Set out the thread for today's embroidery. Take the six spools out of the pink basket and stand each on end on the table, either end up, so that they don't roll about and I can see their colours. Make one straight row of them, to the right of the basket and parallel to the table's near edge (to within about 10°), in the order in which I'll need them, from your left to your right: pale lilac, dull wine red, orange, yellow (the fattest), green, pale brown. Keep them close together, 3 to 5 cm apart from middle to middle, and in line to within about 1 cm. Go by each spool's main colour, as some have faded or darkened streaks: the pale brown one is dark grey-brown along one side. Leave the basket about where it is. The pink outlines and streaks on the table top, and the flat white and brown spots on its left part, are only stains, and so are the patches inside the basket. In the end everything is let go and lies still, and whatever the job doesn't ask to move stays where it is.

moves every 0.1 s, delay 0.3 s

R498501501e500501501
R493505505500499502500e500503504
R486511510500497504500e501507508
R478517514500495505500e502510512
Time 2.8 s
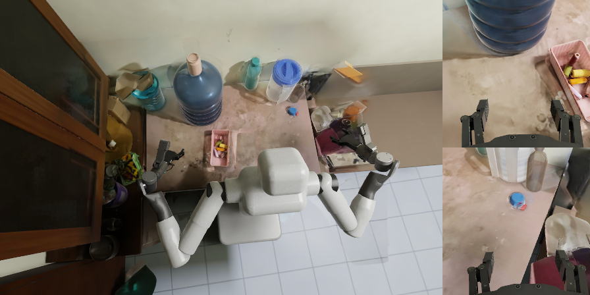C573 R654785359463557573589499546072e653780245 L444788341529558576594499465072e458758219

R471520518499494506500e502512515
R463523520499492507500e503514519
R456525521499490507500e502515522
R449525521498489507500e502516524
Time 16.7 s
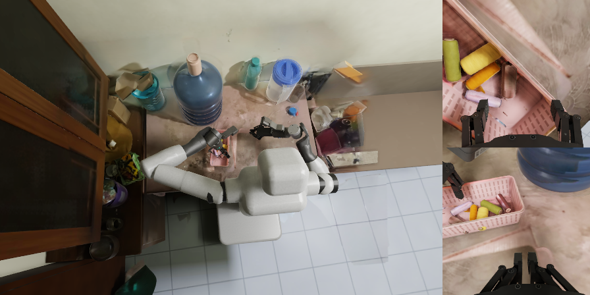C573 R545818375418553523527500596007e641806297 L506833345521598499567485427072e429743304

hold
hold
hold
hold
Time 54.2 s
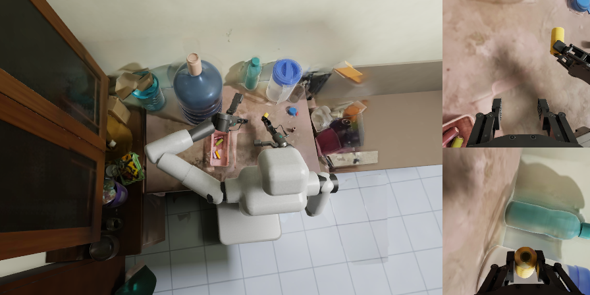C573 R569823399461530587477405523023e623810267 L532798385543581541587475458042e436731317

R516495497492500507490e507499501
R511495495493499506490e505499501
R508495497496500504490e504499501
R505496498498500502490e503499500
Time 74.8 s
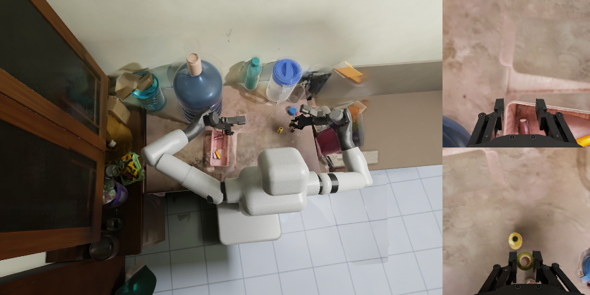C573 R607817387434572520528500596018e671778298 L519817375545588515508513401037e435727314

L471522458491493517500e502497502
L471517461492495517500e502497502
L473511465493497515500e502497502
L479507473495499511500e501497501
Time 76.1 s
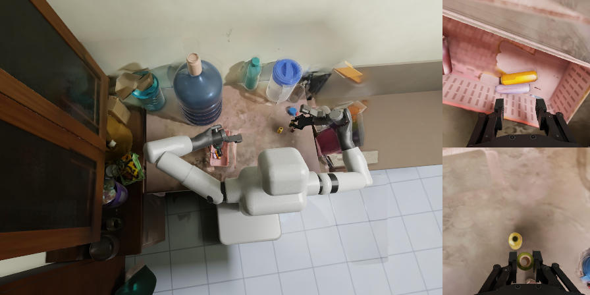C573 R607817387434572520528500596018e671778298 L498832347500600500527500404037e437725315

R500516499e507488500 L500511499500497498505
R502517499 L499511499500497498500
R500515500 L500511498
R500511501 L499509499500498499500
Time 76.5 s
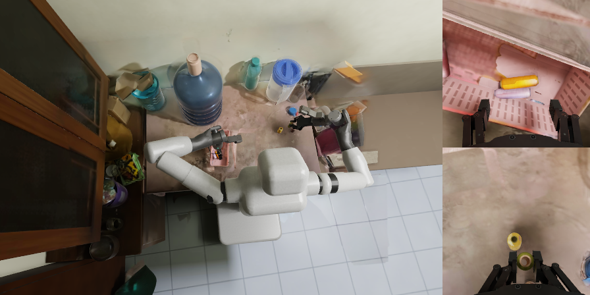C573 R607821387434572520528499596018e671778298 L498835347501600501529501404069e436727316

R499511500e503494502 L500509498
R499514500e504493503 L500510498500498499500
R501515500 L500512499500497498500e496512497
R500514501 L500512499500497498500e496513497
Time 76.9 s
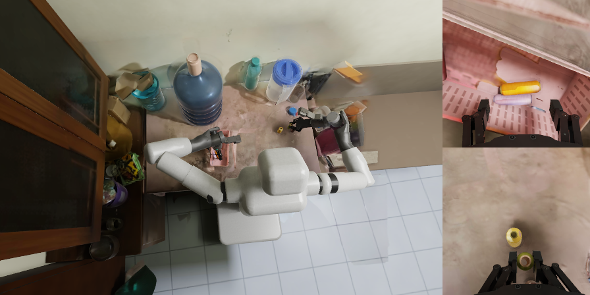C573 R607826387434572520528500596018e672777298 L498838347503600502532501405070e436730316

R500514501 L501511499500498498500
R500515501 L501511499500498498500
R500511501 L500508500
R499511500e501498503 L499509499
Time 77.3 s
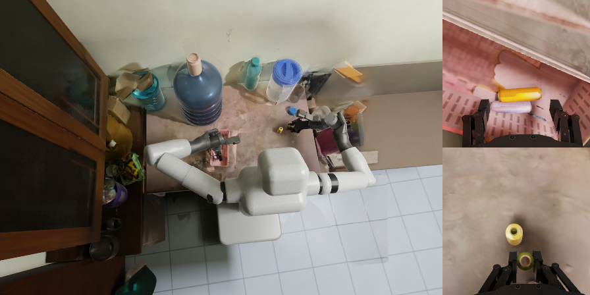C573 R607832387434572520528500596018e672776299 L498843347505600502534501406070e435733315

R500513500e501498503 L499511499
R501515500 L499512498e500511501
R500509501 L500508498e499510500
R499504501 L501505498
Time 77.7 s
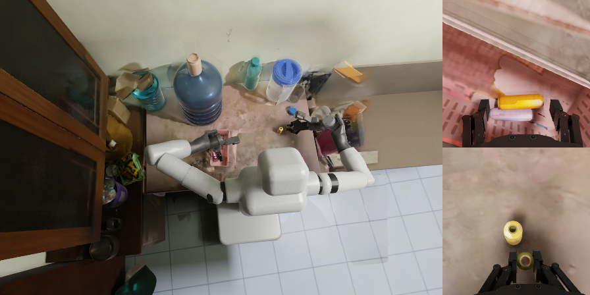C573 R606837387434572520528500596018e671777299 L498846347507600503536501407070e435735315

R500503501 L500505500
R500503501500500499515 L499504500500499500474
R500502501500500499515 L500502500500500500474
R499500501500500500512 L501501500500500500483
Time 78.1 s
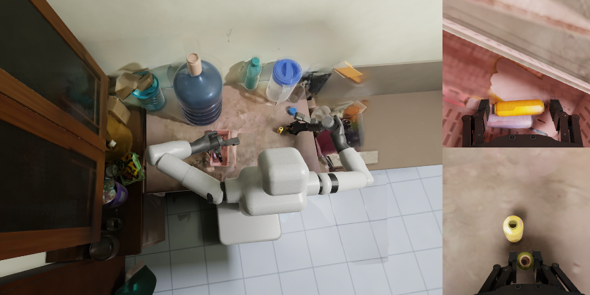C573 R607841387434572520528500596018e671778299 L498849347506600503536500407070e435738316

L500500500500500500490
L500500500500500500490
L500501500500500500490
hold
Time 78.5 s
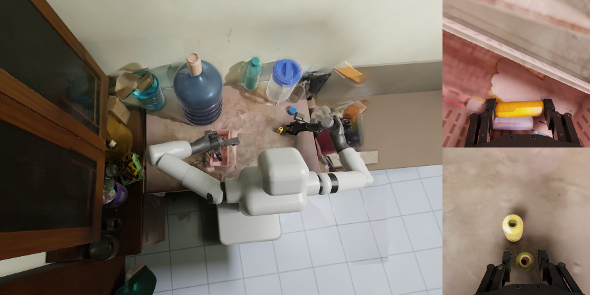C573 R607841387434573519528500596032e671778299 L498850347506600503536501407054e435738316

R500495500 L500499500
R500491500 L500498499
R500489500 L500498500
R500490500 L500497500
R500491500 L500497501
R500492500 L500497501
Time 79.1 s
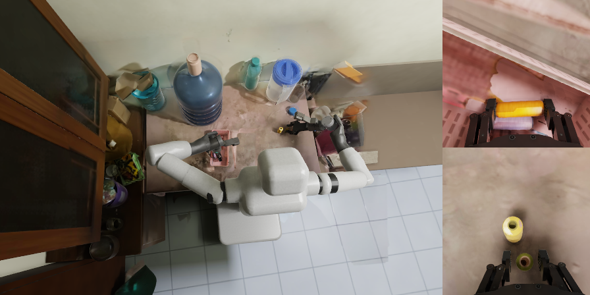C573 R607839387434573519529500596032e671777299 L498849347506600503536500407054e435738316

R500493500e504492502 L500498501
R500493501e504491502 L500498501
R500494500 L500498501
R499495500 L500497501
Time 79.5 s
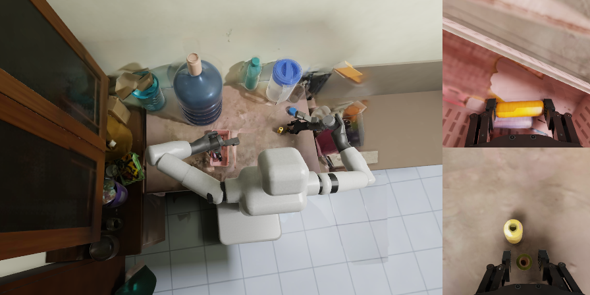C573 R607836387434573520529500596032e672776299 L498849347506600503536500407054e435738316

R500495500 L500498500
R500495500
R500495501 L500499500
R500495500 L500498500
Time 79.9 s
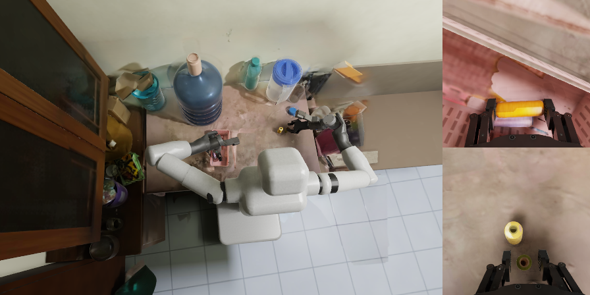C573 R607834387434573519528500596032e673774300 L498848347506600503536500407054e434738316

R500495500
R500495500
R499496500 L500499500
R499495500
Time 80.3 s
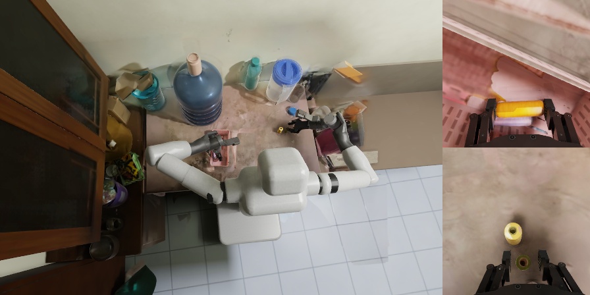C573 R607833388434573520529500596032e673773300 L498848347506600503536501407054e434738315

R500495500
R500495500 L500499500
R500495500e503493501
R500495500e503492501 L500499500
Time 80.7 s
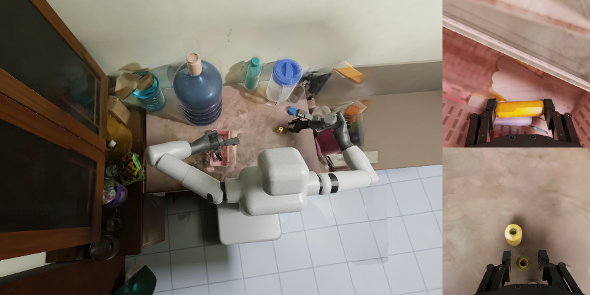C573 R607832388434573520529500596032e674772300 L498848347506600503536501407054e434738315

R500498500
hold
hold
hold
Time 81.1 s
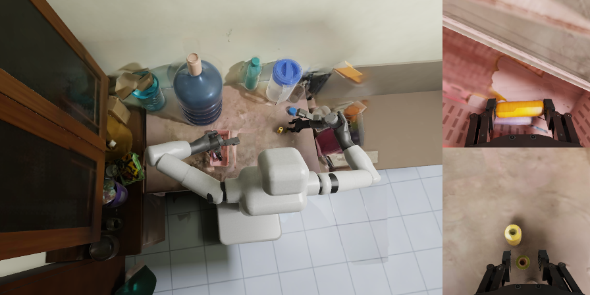C573 R607830388434573520529500596032e674771300 L498847347506600503536501407054e434737315

hold
L500494500
L500488500
L500485501
L500489501
L500489502
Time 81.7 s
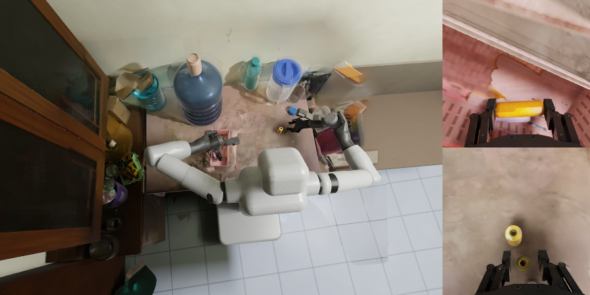C573 R607830388434573519528500596032e674771300 L498846346506600503536500407054e434737315

L500487501
L500485501
L500489501
L500489501
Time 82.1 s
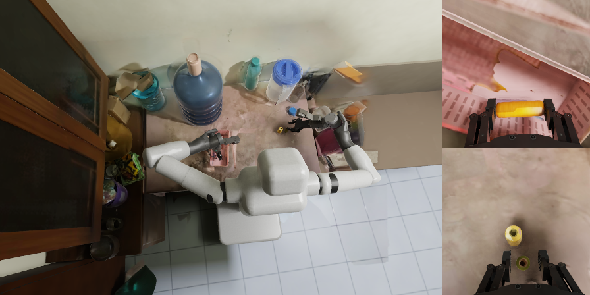C573 R607830388434573520528500596032e674771300 L498841347506600503536500407054e433735313

L500486501
L501485501
L501489502
R495500498505498500500 L506495504500501499490e504490505
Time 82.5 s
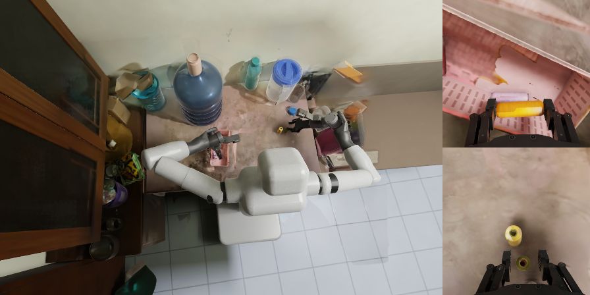C573 R607830388434573520528500596032e674770300 L498836346506600502536500407054e432733311

R490500497510497500500 L510498506500502498490e507490510
R488502493510496500500 L510500508501504498490
R493503494505497500500 L507501505
R494503495506497500500 L507501505500502499490
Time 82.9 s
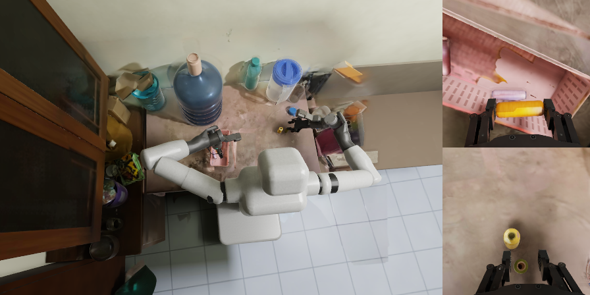C573 R605829388434571523527494596032e675770299 L500832347508600502535500406054e433730311

R491501496509497501500 L511500506500503498490
R489502492510496500500 L514500506500503498490
R493502494506497500500e503492496 L509501504
R493502494506497500500 L509501504501503499490
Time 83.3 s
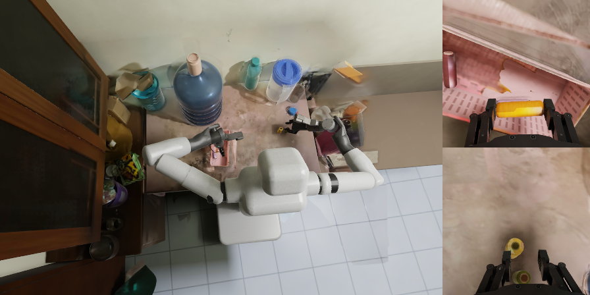C573 R601829387432568528523482596032e676768296 L504832350510599503532499405054e435729314

R491502495509497500500 L511501506501504498490
R488503492510496500500 L513501507500504497490
R492503494506497500500 L508501505
R493502495506497500500 L508501504500502499490
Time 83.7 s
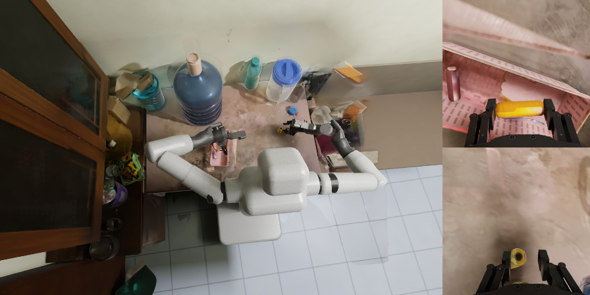C573 R597829385431564534518470594032e677766294 L508831352513599503528499404054e437728317

R491501496509497500500 L512501505500503498490
R488502493510496500500 L514501506500503498490
R492502494506497500500 L509501504
R492503494506497500500 L509501504500502498490
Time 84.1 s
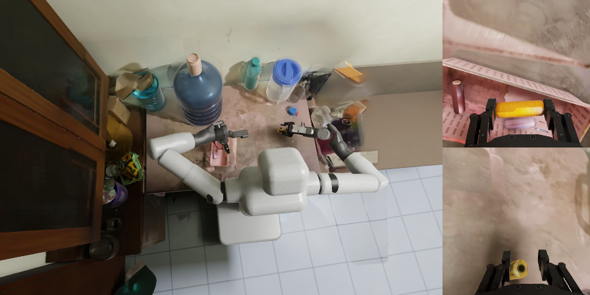C573 R593829384429559538514458590032e678765292 L512831354516599503524499403054e439728320

R490502495510496500500 L512501506501503498490
R488503492510496501500 L513500507501504498490
R492503494505498501500 L509501504500503498490
R492503494505497500500 L508501505500502498490
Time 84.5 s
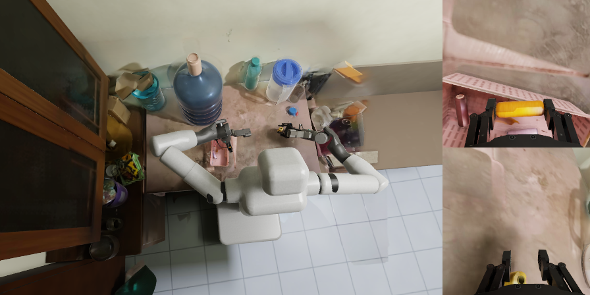C573 R590829383427554542510447584032e678765291 L516831356518598502521498402054e441728323

R490501495509496500500 L512501506500503498490
R488502493510496501500 L514501507500504498490
R492502494506498501500 L509501504
R492502494506498500500 L509501504500502499490
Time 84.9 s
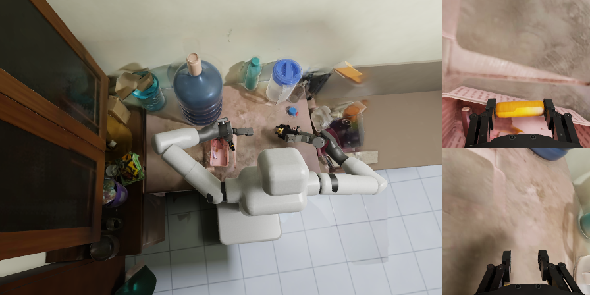C573 R586829381425548545506437577032e677767290 L520831358521598502517498402054e443728325

R489502495510496500500 L512501505500503498490
R487502493510496501500 L514501506501504498490
R493503496505498500500 L508501504
R493503495506497500500 L509501504500502498490
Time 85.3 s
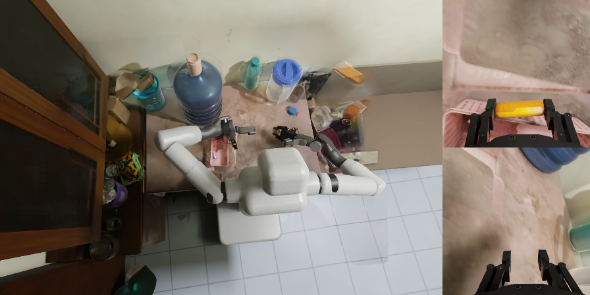C573 R582828380422541547503427568032e676769289 L525831360523597501513498401054e446727328

R490502495510496500500 L512501506500503497490
R489502494510497501500 L514501506500503498490
R493503495505498501500 L509501504
R493503496506498500500 L510501504500503498490
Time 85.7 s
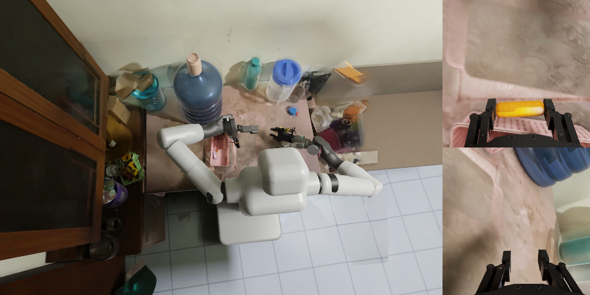C573 R578828378420535548500419558032e675772288 L529830363526597501510498400054e449728331

R491502496510497500500 L512501505500504497490
R488502494510496501500 L513501506500503498490
R493503496505497500500 L509501504
R493502497506498500500 L510501504501502498490
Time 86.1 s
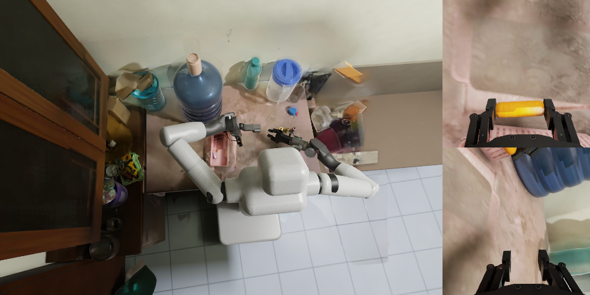C573 R574828377417528549498412547032e673776287 L533830365529596500506498400054e451728333

R490500497510497500500 L512501505501504498490
R488501494510496501500 L513501506500504498490
R493501497507498500500 L509501504
R487489496509497500500 L514488507500503498490
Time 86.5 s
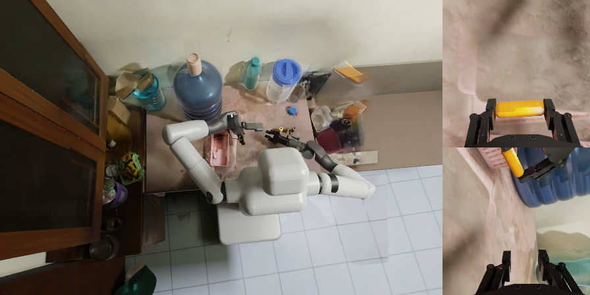C573 R570828375415522548496407536032e671780286 L537830367531595500502499400054e454728335

R478475492515495500500 L523476510500505497490
R473468490517494501500 L527468516502505496490
R473468489517493502500 L526468516502505496490
R484481494510496501500 L516481510501503498490
